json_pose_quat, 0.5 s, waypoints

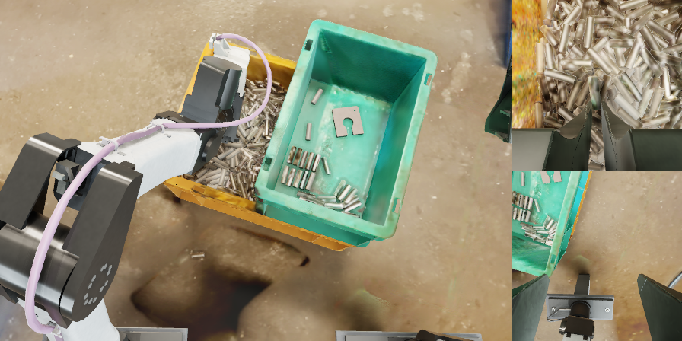R 275 -273 511, 46 2 -89, 2 -100 -1, 87. L 410 75 174, 61 -14 -78, -23 -97 -1, 9. Camera 104 8 907, 27 1 -96, 2 -100 -1
{"right": {"position": [0.275, -0.273, 0.511], "rotation": [0.007, -0.971, -0.010, -0.238], "gripper": 0.087}, "left": {"position": [0.410, 0.075, 0.174], "rotation": [0.034, 0.938, -0.112, 0.327], "gripper": 0.009}}

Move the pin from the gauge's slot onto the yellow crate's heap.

{"left": {"position": [0.411, 0.075, 0.174], "rotation": [0.034, 0.937, -0.112, 0.329], "gripper": 0.022}}
